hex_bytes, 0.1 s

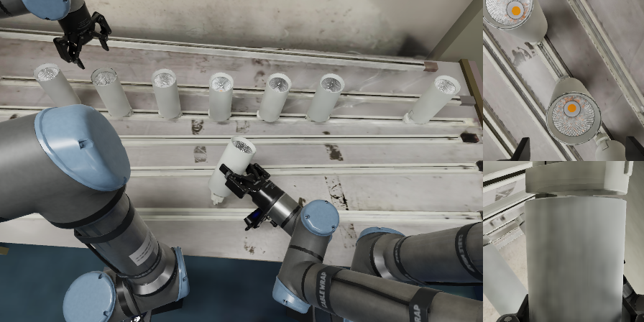R -21 717 330, -72 0 69, -55 -61 -57, 76. L -412 615 609, -6 100 -3, 56 6 83, 88. Camera 892, 1 91 42, 100 -2 0

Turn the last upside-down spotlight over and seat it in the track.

8057FF8037FF7FB60A96B800800800800800800000
